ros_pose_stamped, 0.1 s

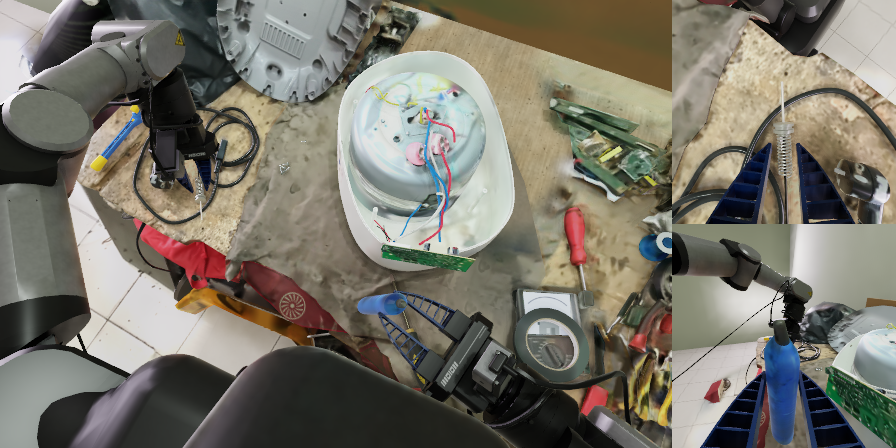R 230 -39 222, 26 97 0, 97 -26 0, 31. L 341 391 19, -39 -24 -89, -54 84 0, 25. Camera 134 4 769, 30 13 -95, 39 -92 0
right_pose: {position: {x: 0.2298, y: -0.0390, z: 0.2219}, orientation: {x: -0.559, y: -0.431, z: -0.563, w: 0.430}}
right_gripper: {position: 0.0309}
left_pose: {position: {x: 0.3413, y: 0.3915, z: 0.0193}, orientation: {x: 0.273, y: -0.933, z: 0.065, w: 0.226}}
left_gripper: {position: 0.0250}

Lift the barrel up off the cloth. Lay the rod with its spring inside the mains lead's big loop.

right_pose: {position: {x: 0.2298, y: -0.0390, z: 0.2220}, orientation: {x: -0.559, y: -0.431, z: -0.563, w: 0.430}}
right_gripper: {position: 0.0000}
left_pose: {position: {x: 0.3419, y: 0.3922, z: 0.0193}, orientation: {x: 0.273, y: -0.933, z: 0.065, w: 0.226}}
left_gripper: {position: 0.0253}
